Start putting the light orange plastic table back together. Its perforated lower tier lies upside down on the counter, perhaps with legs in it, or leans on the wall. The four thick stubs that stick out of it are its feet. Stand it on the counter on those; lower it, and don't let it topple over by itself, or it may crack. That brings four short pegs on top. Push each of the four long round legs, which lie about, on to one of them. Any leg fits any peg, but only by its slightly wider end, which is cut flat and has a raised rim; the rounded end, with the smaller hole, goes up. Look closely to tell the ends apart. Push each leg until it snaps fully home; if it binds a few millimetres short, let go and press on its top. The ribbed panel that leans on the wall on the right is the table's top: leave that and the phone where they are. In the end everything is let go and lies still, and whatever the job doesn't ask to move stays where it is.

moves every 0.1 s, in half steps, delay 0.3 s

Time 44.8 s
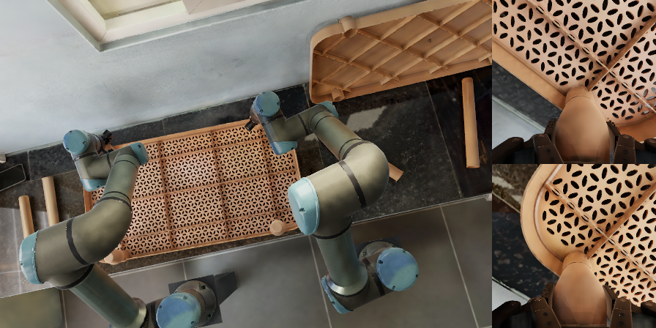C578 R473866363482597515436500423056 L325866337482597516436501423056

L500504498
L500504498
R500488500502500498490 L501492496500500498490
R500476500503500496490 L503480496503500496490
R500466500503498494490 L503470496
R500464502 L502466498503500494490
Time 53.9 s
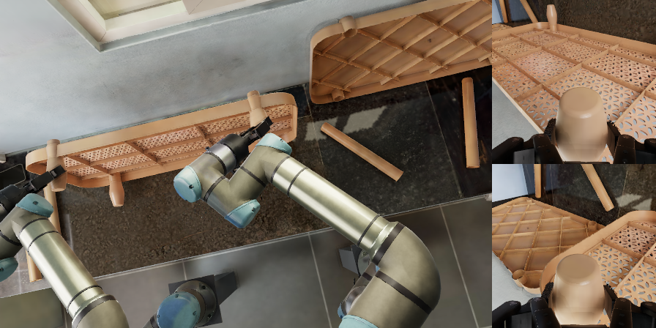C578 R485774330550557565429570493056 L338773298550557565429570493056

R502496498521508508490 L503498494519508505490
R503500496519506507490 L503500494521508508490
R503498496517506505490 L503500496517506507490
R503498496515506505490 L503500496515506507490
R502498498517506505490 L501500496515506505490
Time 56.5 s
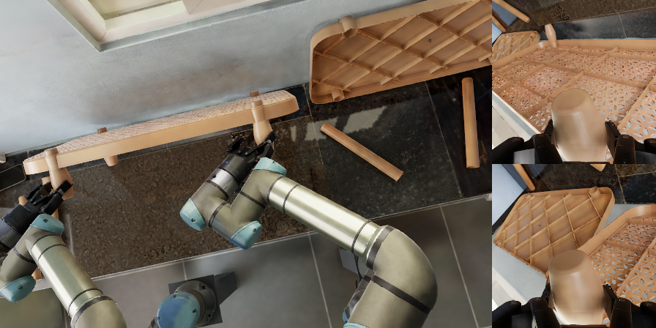C578 R487778324554534577420551533056 L340777292554534577420550534056

R505522483 L503522480
R506518477500500502490 L504518474
R507514471 L507514469
R507512471501500504490 L507510469500498502490
R507512469 L507512469
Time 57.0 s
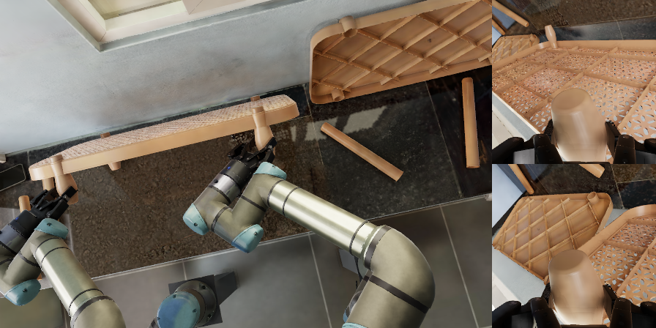C578 R488783321553534577420551532056 L341783288554534577421551534056

R509512469 L507512469
R507512469500498502490 L507512469500500502490
R506510479 L506508477
R506508477499498504490 L506508477499500504490
R506508475 L506508475
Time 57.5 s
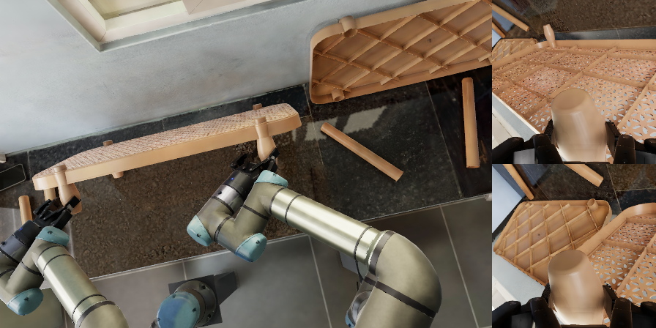C578 R489786314553535578419549533056 L343786281553534577420550533056

R508510467499498506490 L507508469499500504490
R508512467 L507508469
R508512467499498506490 L508508467499500504490
R508512467 L510510467
R508514467499498504490 L510510467499500504490
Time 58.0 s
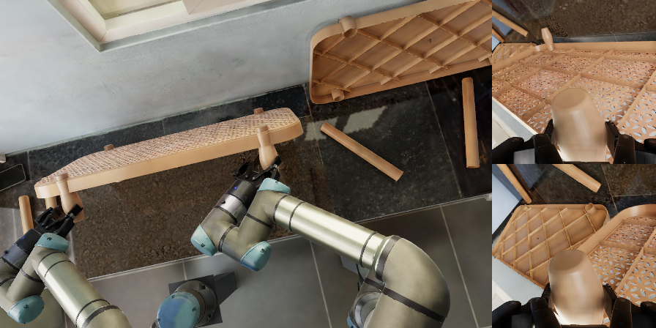C578 R490787308550537578417546531056 L344787275552536577418547533056

R506512475 L508508475
R506514475497498504490 L506510475
R507516473497498504490 L506512475500498502490
R508520467497498506490 L509516471
R507522469 L509518471499498504490
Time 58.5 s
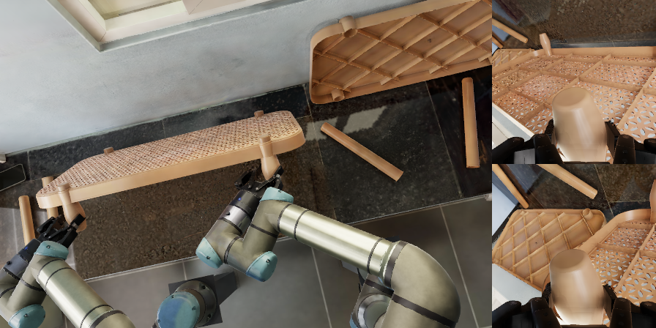C578 R491789303548538579415544531056 L345789269551537577417545533056

R507522469497498504490 L509518471
R507522469497498504490 L509520469497500504490
R509522469497498506490 L509520469
R506520475 L508516475
R506520475498498502490 L508516475498500500490
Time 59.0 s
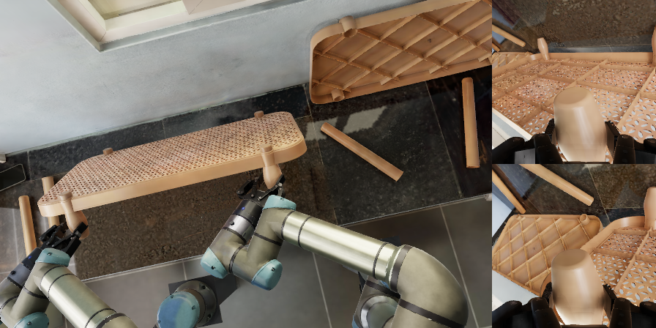C578 R493791297545540580413540529055 L346792263549538578415542533055

R507520473498498502490 L509518473500500502490
R509524469497496504490 L511520469
R509522469 L509520471500500502490
R507522469499498504490 L509520471498500502490
R507522469 L509520471
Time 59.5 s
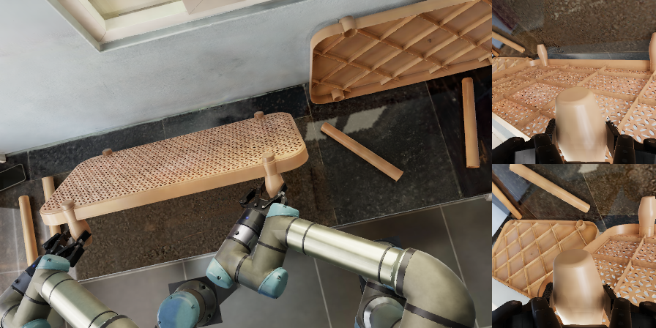C578 R494795291543542580411537527055 L347795257548539578414540533055

R507522469497498504490 L509520469498498502490
R506518477 L508514477
R506520479497496504490 L508518479498498502490
R505526481 L507522481499500504490
R506532477499496504490 L508528479
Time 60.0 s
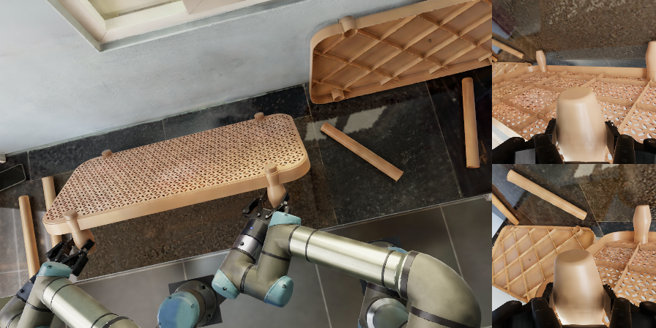C578 R495799285540544581410534526055 L349799251547541578413538532055

R506532479499496504490 L508530479499498504490
R506532477499496506490 L507530481
R506532477499496506490 L508530479499498504490
R506530477 L508528479499498504490
R505524485 L507522485
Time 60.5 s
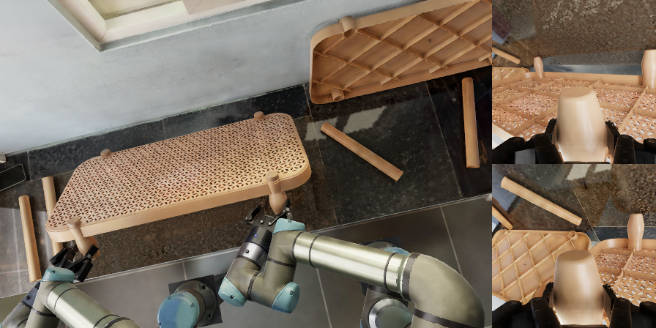C578 R496804280535545582408530523055 L350804246544542579411535531055

R504526490500498502490 L504522490500498502490
R503530492499496504490 L505528495500498502490
R503538492499496504490 L503536492501498504490
R503538492499496504490 L503534494501496504490
R501538492499496504490 L503534492
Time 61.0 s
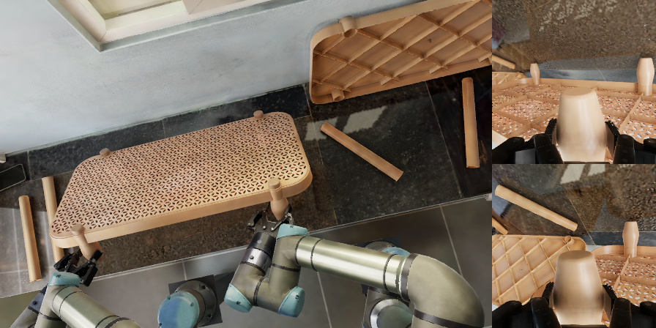C578 R496809277532546583406526521056 L350809243541543580410531530055

R504536490501496504490 L503534494501496504490
R504538490500496502490 L503536492
R503530492 L505528495502498502490
R503530496500498500490 L503526496
R502532498502500500490 L504530501500500502490
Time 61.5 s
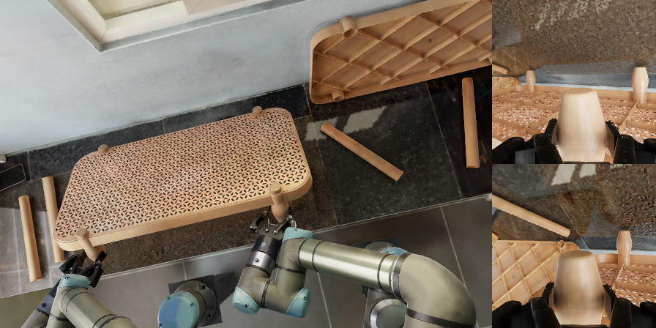C578 R497817275527547584404522519056 L351817242537544582408527528055

R502538498 L504536501502500502490
R502538498500500502490 L504536501
R502538498500500502490 L504534501502500500490
R502538500 L504534501500502500490
R502538500502502500490 L504534501502502500490
